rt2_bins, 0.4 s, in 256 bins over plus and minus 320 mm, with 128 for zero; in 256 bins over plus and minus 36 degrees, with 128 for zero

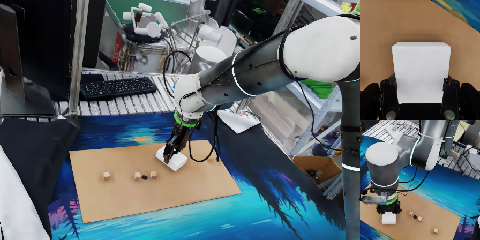R 652 -10 26, -1 0 -100, 55 -84 0, 60. Camera -45 476 812, 68 -45 -58, -34 -89 29

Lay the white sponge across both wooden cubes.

0 128 128 135 128 128 128 201
